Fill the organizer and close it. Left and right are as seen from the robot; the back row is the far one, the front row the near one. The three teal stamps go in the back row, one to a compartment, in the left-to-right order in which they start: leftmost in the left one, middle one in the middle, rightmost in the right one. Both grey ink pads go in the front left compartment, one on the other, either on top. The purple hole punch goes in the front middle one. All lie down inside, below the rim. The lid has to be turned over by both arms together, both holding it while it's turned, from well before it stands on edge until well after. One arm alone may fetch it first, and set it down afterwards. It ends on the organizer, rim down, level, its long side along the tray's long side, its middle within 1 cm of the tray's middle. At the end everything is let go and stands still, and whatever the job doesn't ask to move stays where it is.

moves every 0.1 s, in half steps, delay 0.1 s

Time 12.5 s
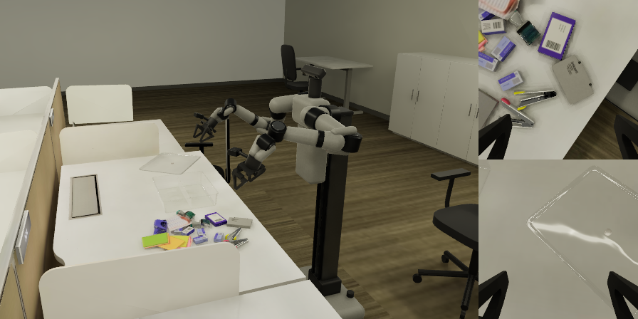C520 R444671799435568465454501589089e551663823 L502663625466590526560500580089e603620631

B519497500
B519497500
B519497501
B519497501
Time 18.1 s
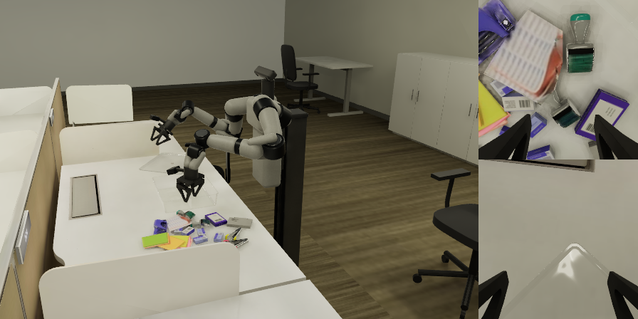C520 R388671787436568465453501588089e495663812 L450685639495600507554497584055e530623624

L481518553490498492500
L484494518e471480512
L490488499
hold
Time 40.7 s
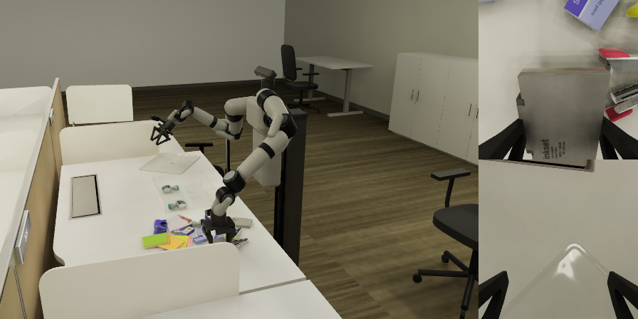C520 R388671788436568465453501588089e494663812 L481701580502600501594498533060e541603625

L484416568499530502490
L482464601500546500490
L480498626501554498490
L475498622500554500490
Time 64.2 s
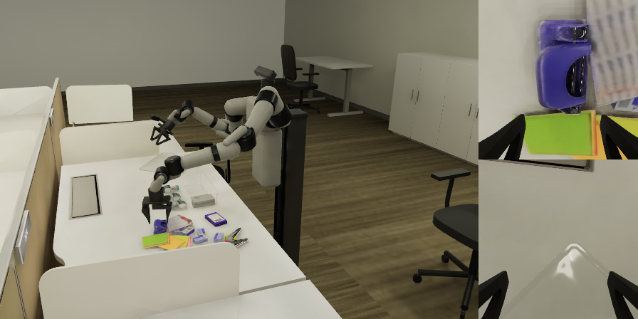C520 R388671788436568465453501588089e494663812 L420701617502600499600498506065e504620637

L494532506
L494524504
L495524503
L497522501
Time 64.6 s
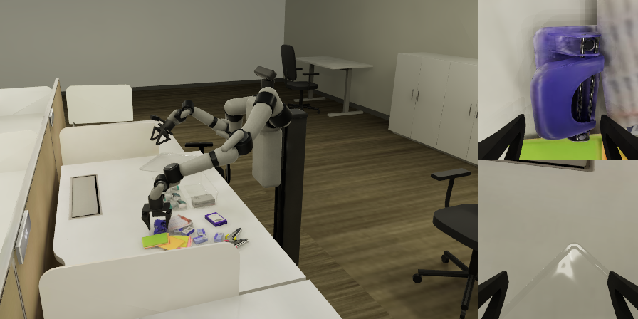C520 R388671788436568465453501588089e494663812 L420708618501600500600499504065e501624639

L499518502
L497506503499500502460
L496500501499500502460
L496498499499500502460
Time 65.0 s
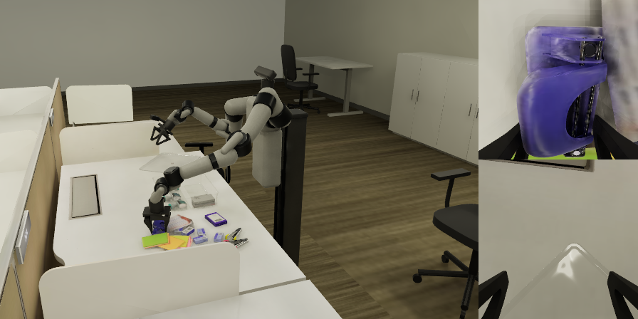C520 R388671788436568465453501588089e494663812 L420711618502600500600498504051e500626640

L498498499499500502460
L497500501499500502460
L496498501499500502460
hold
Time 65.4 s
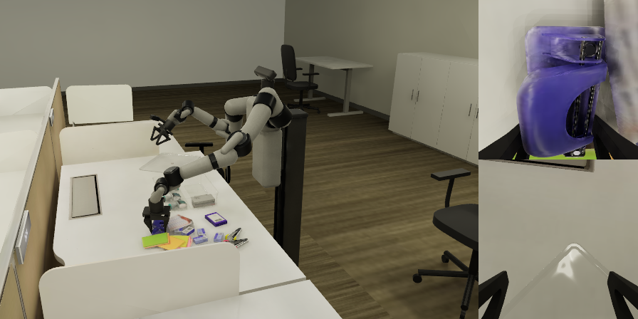C520 R388671788436568465453501588089e494663812 L419711618501600500600499504050e501625640

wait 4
L501444498
L501388498
L501356511499506502490
L499350516496512505490
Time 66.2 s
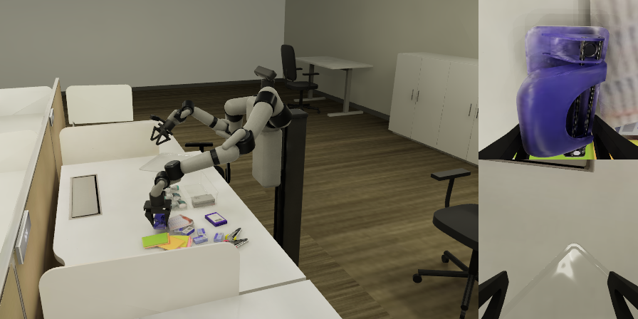C520 R388671788436568465453501588089e494663812 L420701621502600501600498503050e504621637

L522416568497534501490
L539476605501548498490
L550510630503556497490
L544504628503556499490
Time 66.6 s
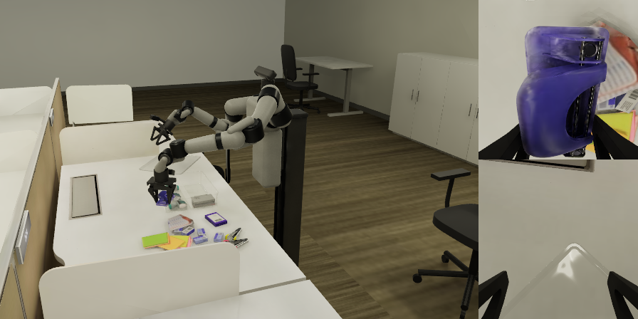C520 R388671788436568465453501588089e494663812 L425687636501600499597499478050e512610633

L540496622500556500490
L535492623499556502490
L537492626501558503490
L540498629499558502490
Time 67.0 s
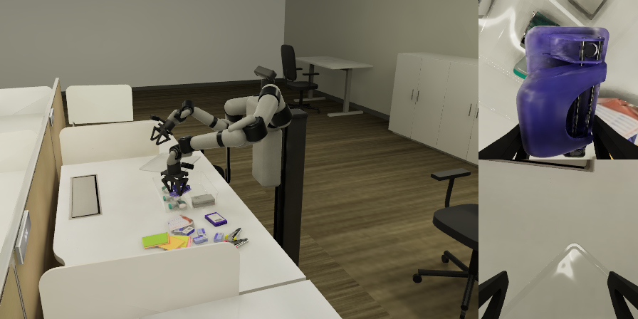C520 R388671788436568465453501588089e494663812 L434688662502600500582499442050e513609632

L539500633499558502490
L537498638502558501490
L536498634502558501490
L539500633500558500490
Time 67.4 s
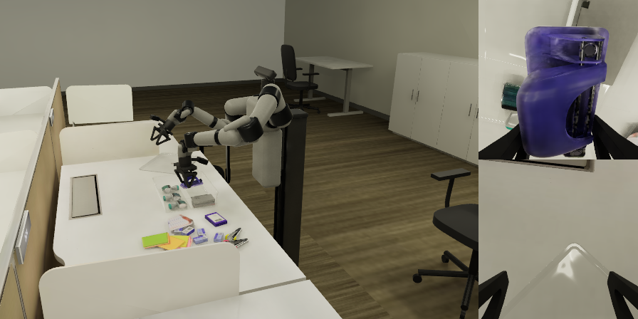C520 R388671788436568465453501588089e494663812 L442690688501600500553500415050e509610635

L526496582500536500490
L509494530500514500490
L497494495
L497496491
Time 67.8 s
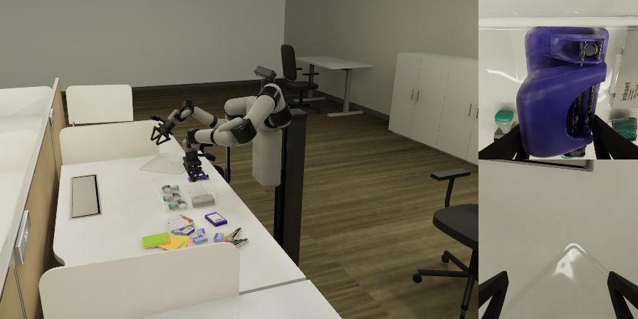C520 R388671788436568465454501589089e495663812 L447690703501600501534501406050e504612639

L497494495
L499494496
L497494495
L499496497
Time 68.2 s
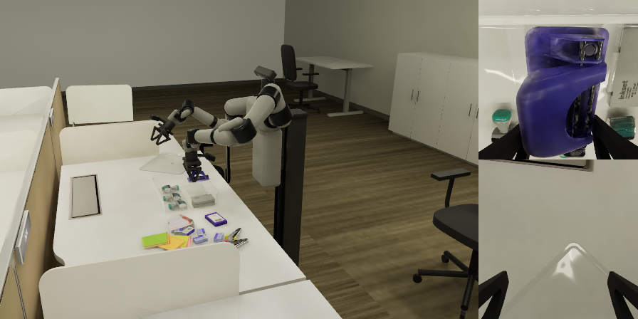C520 R388671788436568465454501589089e495663812 L447690703501600500534500406050e504612639

hold
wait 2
L498526499500498500490
L496556499500494500490
L501576503
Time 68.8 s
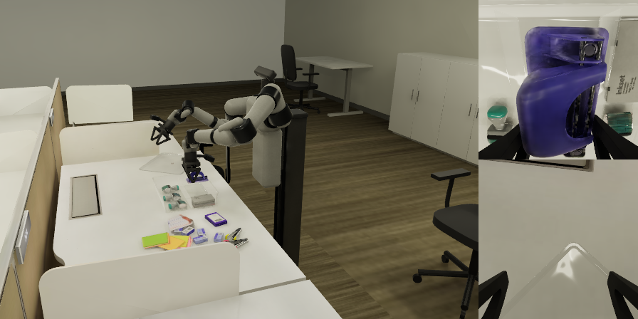C520 R388671788436568465454501589089e495663812 L445692701500600499535499406050e504613639

L511584512
L506564513
L503546511
L503526511
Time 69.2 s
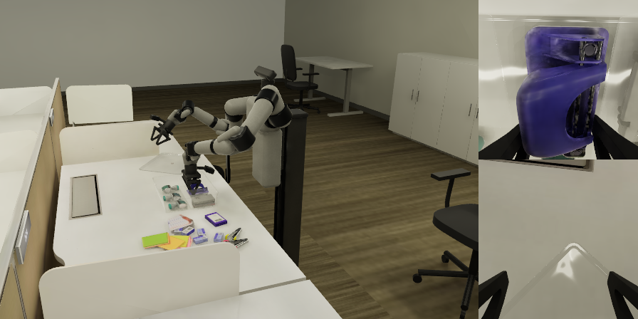C520 R388671788436568465454501589089e495663812 L445706701501600499536499407050e502621641

L501516509
L504508508502500501514
L504506508502500501506
L504504508503500499505
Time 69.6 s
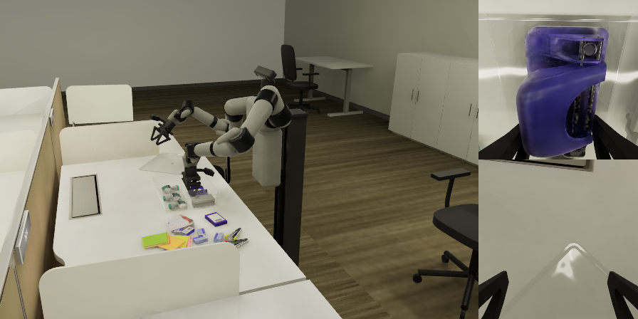C520 R388671788436568465454501589089e495663812 L445708701500600499536499407053e502622641

L504506506
L504504506
L504504506
L503502505
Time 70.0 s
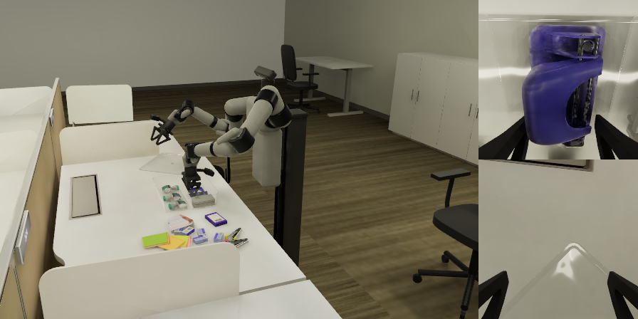C520 R388671788436568465454501589089e495663812 L445708701500600499536499407056e502622641

L503502503
hold
hold
hold
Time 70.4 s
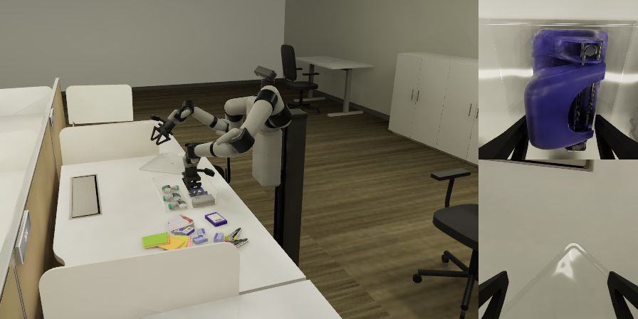C520 R388671788436568465454501589089e495663812 L445709702500600500536500407056e502622641

hold
R514512530502512494460 L500446500
R527526559502522488460 L500394500
R534534576502528486460 L492362493499496502500
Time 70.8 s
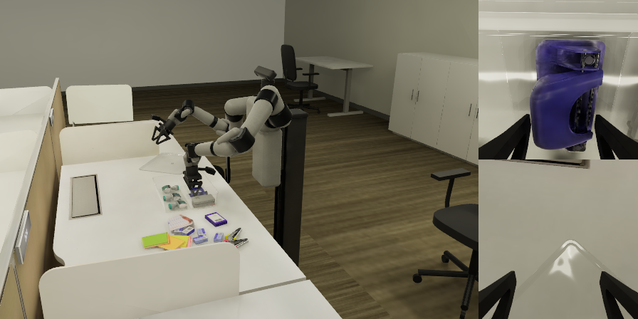C520 R389672792435570468457501590065e495663812 L447704703503600501536500407056e503620641

R535538574501528484478 L483358482501490503500
R535536579501530484494 L496394461511468493500
R535534579502530486500 L501420446521450488500
R536536577502530486500 L503450434524442485500
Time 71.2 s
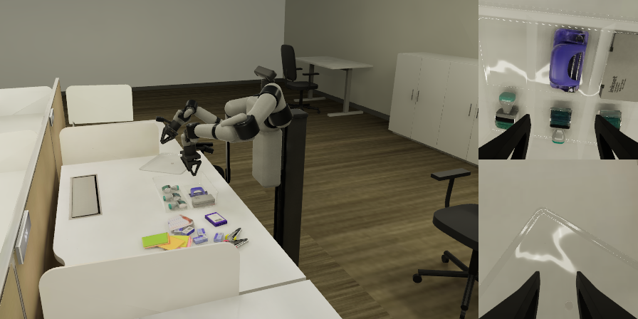C520 R395678806438576481476504597032e498665811 L446680700505599509549505413056e508608636

R536538577501530484500 L505466434525440483500
R536536577501528484500e509498505 L504470442526442483500
R534532576502528486500e512490514 L506472443528442484500
R537536575501528484500 L504470442528440484500
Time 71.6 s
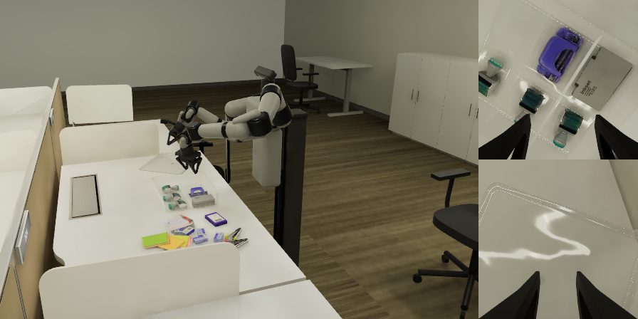C520 R402685821443582494496505600032e500666811 L447673688509595531581511442056e520603630

R535532579503528484500 L505470441526440483500
R538530578503528484500 L505470441526442483500
R538532576501528484500 L505470441526442483500
R538532576501528484500 L503470440526442483500
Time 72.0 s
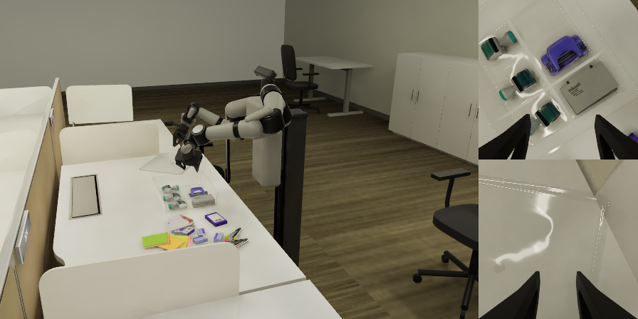C520 R409692836452588505516503599032e502664814 L448668678503585552598507482056e530599627

R537530575502528486500 L503470440526442483500
R521514545502516492500 L500480462516464490500
R506502513 L500492481503488497500
R500494500 L498494499
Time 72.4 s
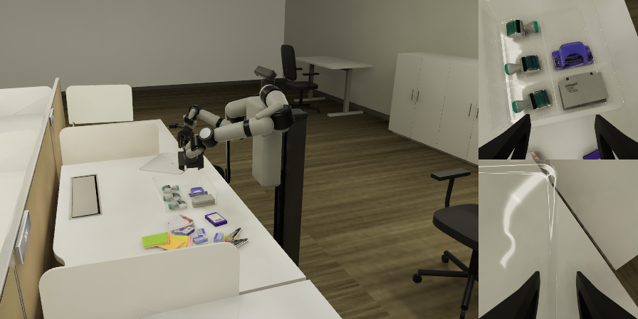C520 R415698848461591511530501595032e502663814 L449664669492577563599498514056e538596626

R500496500 L497494501
R501496503 L497494501
R501496503 L499494502
L500496500
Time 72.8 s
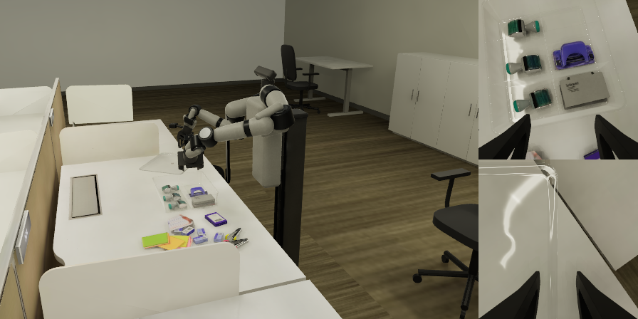C520 R415698848461591512530501595032e502663814 L448663668492577563599499514056e538596626

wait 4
R499522497
R499548497
R499556497
R508558501
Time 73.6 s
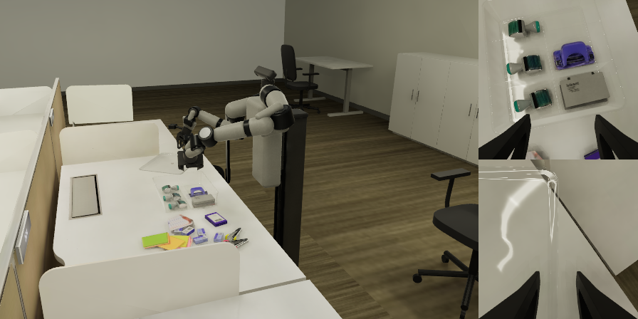C520 R414701848460591513530499595032e502664814 L448663669492577563599499514056e538596626

R503540499
R501532496
R501524498e499508489
R501522496e497508489
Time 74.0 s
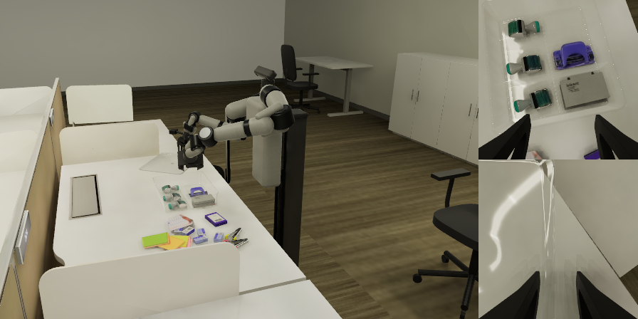C520 R415707849461591514531498595032e504665814 L448663669492577563599499514056e538596626

R501518492
R496512492
R496510492496500501468
R498510493496500501468
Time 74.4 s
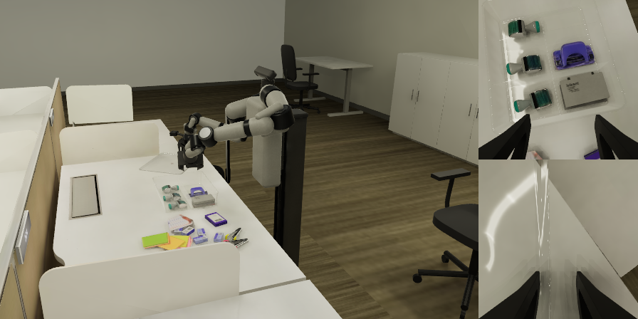C520 R415710849461591514531498595025e504666813 L448663669492577563599499514056e538596626

R502510494496500499482
R501508496
R501508496
R501508496
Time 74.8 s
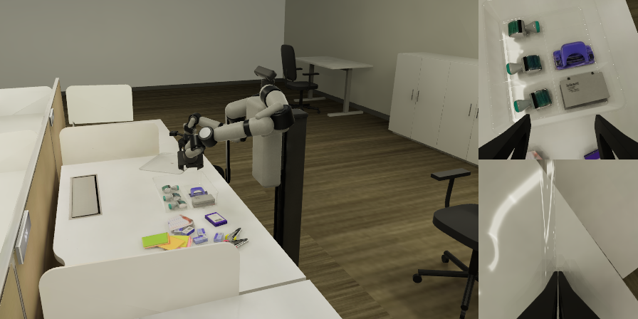C520 R414710849461591514531499595001e504666813 L448663669492577563599499514056e538596626

R508496488 L486504518510492489500
R516488482 L473508537520484477500
R528476480500498500500 L466512552524482472500
R531464483500496500500 L466512552524482470500
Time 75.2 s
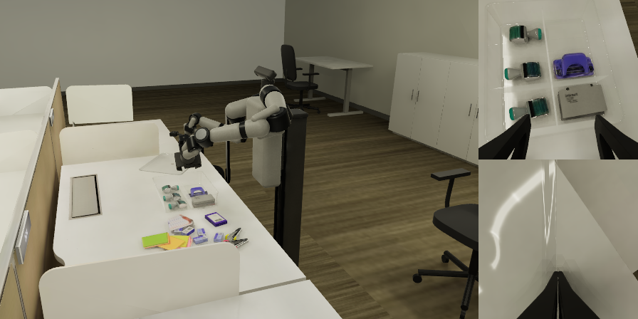C520 R416709845461591512530501595000e505667812 L445664673495572569597487521056e533599627

R526452477501490503500 L465510550524482470500
R518444470501486503500 L465510550524482470500
R486438466499480504500 L467512550524484470500
R456434473501476503500 L465512550524482472500
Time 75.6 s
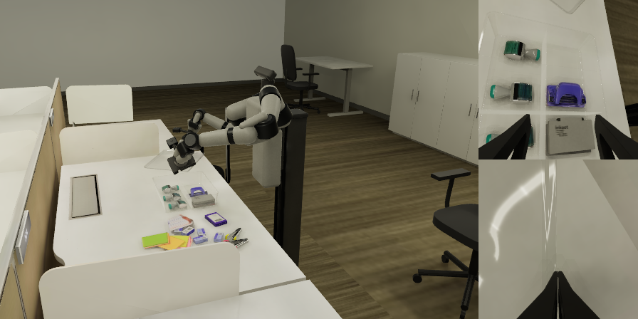C520 R421701839459591507523503597000e509667813 L438666682499561580588463529056e523606628

R434426470500472506500 L465512550524482472500
R430424463500472506500 L465512550524482470500
R430428463500472506500 L463514549524480470500
R428430456499470508500 L465514550522480471500
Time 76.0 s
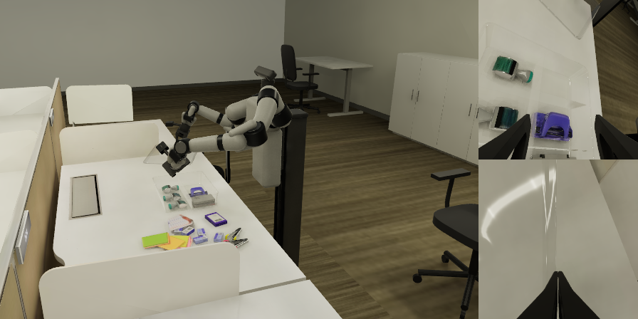C520 R410690833457590499505503600000e503657820 L432668692500546589574440531056e513614632

R424438448499470508500 L466514548522482471500
R423446439499470508500 L464512547523482469500
R424458431498470508500e450412519 L464512547524480470500e465554531
R420460428498470508500e448404512 L465514550524482472500e469554532
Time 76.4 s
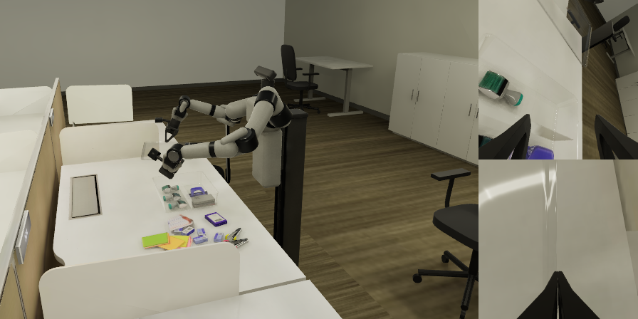C520 R396682821455589488484505599000e493643825 L424670700495532595555422529056e505622637

R423466427500470506500 L467518550524482470500
R419460425501470511500 L467518548523482468500
R417454425500472513500 L465512550523482469500
R413448423498472514500 L465512550522482471500
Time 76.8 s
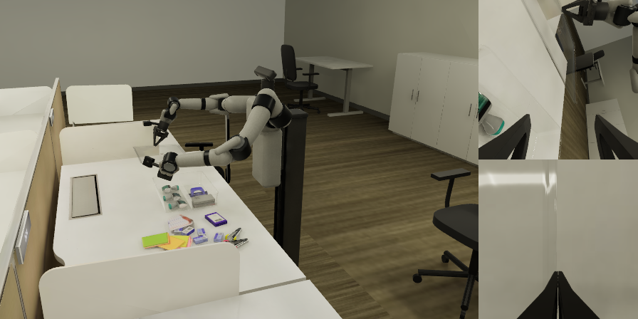C520 R383683806459589478463506593000e482627824 L418673710488517598533408520056e499631644

R406446413493470515500 L467514550523480469500
R411454406492470512500 L467514548523480469500
R445466436495482509500 L480510529514490482500
R477472467496492507500 L494504511504498495500
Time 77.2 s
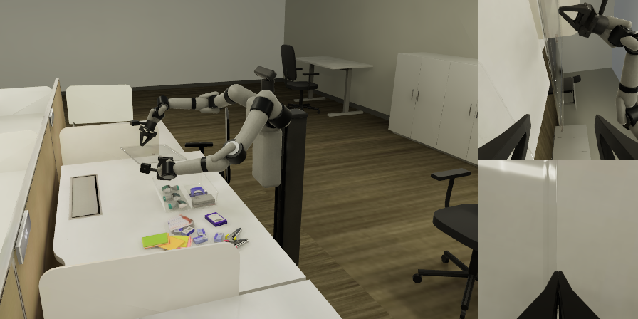C520 R368678792459586469446505584000e471623815 L411675719477505597512401508056e495638651

R494484494
R497488501 L497502495
R496490501
R496490501
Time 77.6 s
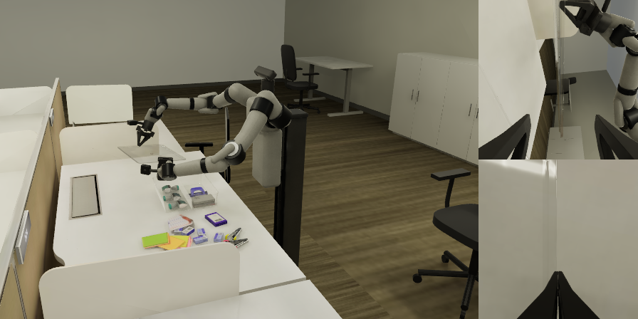C520 R367677789459585467444505583000e469623813 L411675720477504597511401507056e494639652

R498492499
R498494499
R499494502
R498496499
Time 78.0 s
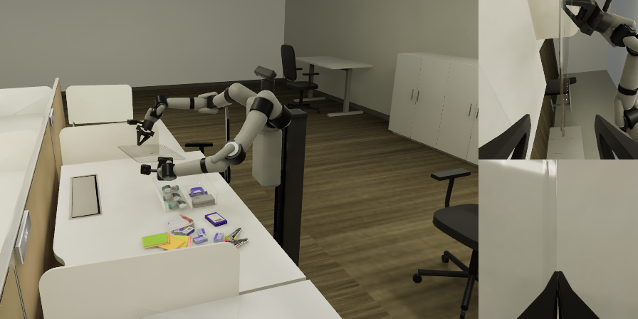C520 R367676789459585467444505583000e469623813 L411675720477504597511401507056e494639652

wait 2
L493500521
L488500542
L488500555
L490500558
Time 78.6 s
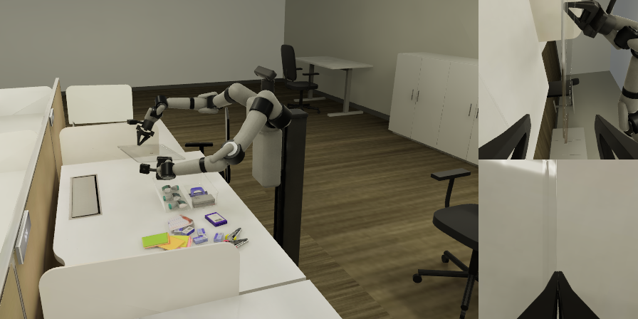C520 R366676789459585467444505583000e469623813 L409675723476505597512401508056e493639654

L493504546
L497506541
L499506523
L503506511
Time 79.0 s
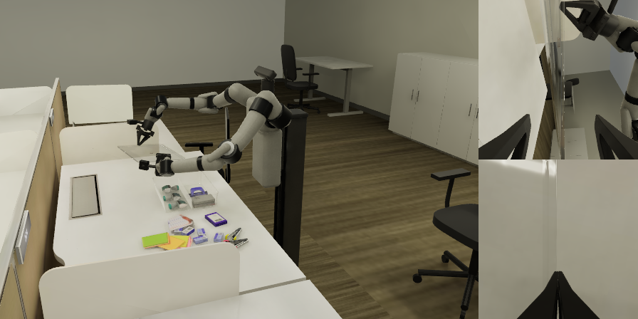C520 R366676789459585467444505583000e469623813 L407675731476505597512401508056e490640658

L503506503501500498460
L503506503501500498460
L503506503501500498460
L503504503501500496480
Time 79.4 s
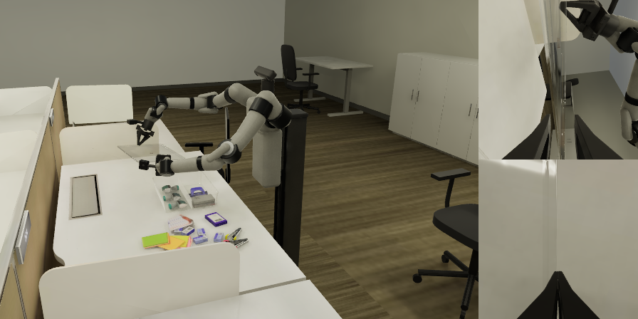C520 R366676789459585467444505583000e469623813 L407675732476505597512401508015e490640659

L503502503501500498491
L503500503501500498492
L503500503500500500492
hold
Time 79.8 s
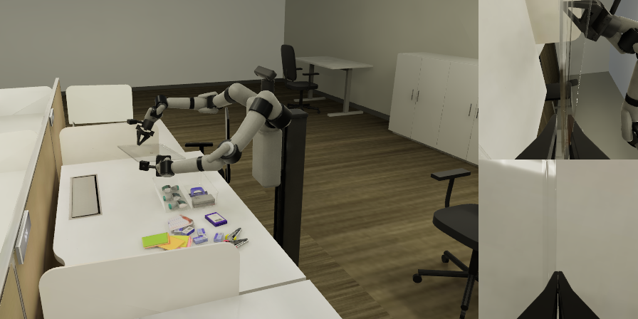C520 R366676789459585467444505583000e469623813 L407676732476505597511401508009e490640659

hold
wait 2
R498490474493498508500 L503490478495498509492
R495482450488496517500 L505482458488496517492
R493472418480492529500 L507470428481494527492
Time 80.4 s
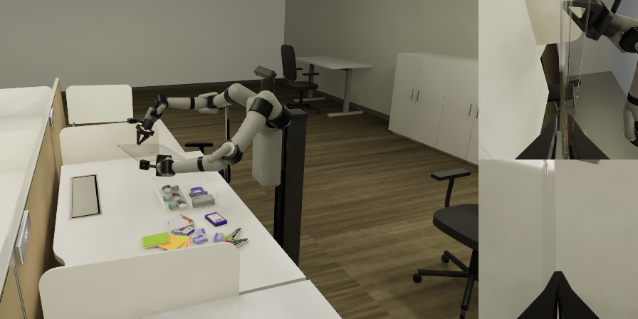C520 R366674787456582465444505582000e470624814 L407675730474506596516402510009e492640656

R494470403474490534500 L510468417474492534492
R499466401471490537500 L509460408471492539492
R502468404471492539500 L509460406469494538492
R503466408468496540500 L509458408466496539492
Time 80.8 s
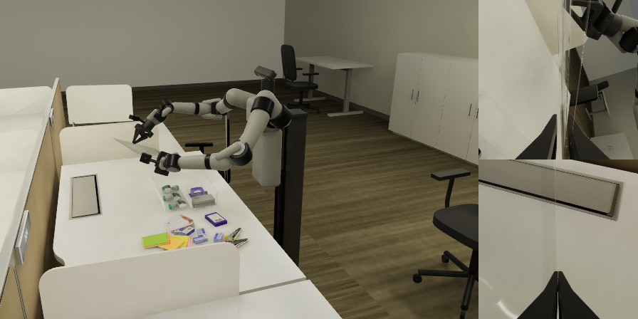C520 R364666769440561449437504578000e475634816 L408669715466515593537411528009e502635643

R506468410465496537500 L508456412465496541492e555464448
R510462419464498539500 L508452418467500542492e552466456
R511456428465502541500 L506452422467502542492
R514460437466504539500 L506452428469504543492
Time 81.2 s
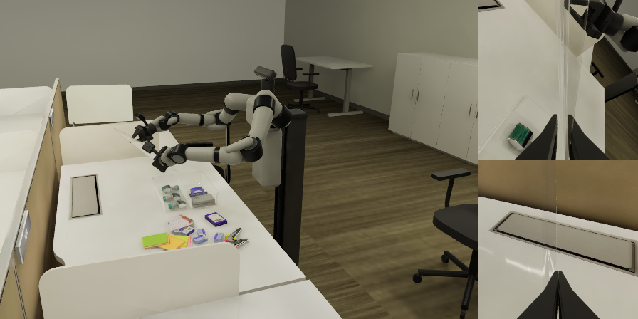C520 R365658751428528436434503575000e480649814 L410661698458527587559435548009e512628633

R517458442465504541500 L507450433467506542492
R519456454465508541500 L505446439467508542492
R524458459465510541500 L506446443467510542492
R525456468467512542500 L504446449469512544492
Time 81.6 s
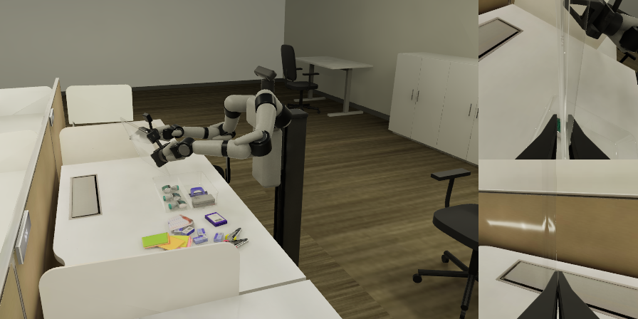C520 R369649741423491437436501577000e486663805 L411653685453533582575467557009e519621628

R528456473467512542500 L505448453471514545492
R531456481469514543500 L503448459471516543492
R536458486469516543500 L503448465471518543492
R539458496471518543500 L500448473474520546492e513506494
